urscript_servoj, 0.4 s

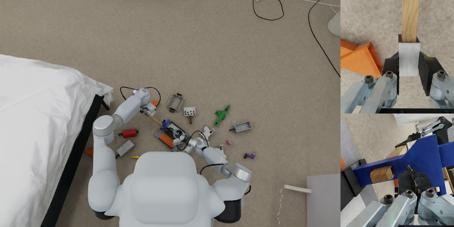R joints -42 64 -34 52 -53 26 34, 439 13 98, 53 83 -18, 38 -4 93, 0. L joints -2 -74 63 -40 18 -10 59, 560 165 68, 0 1 -100, -78 62 1, 22. Camera 43 -14 1495, 34 0 -94, 1 -100 0
servoj([-0.7293, 1.1175, -0.5991, 0.9145, -0.9221, 0.4620, 0.5970]) # right
rq_move(255) # right
servoj([-0.0327, -1.2955, 1.1026, -0.7004, 0.3141, -0.1732, 1.0319]) # left
rq_move(200) # left

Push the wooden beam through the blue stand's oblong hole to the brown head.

servoj([-0.0241, -1.2853, 1.1032, -0.7734, 0.3160, -0.1169, 1.0409]) # left
rq_move(231) # left
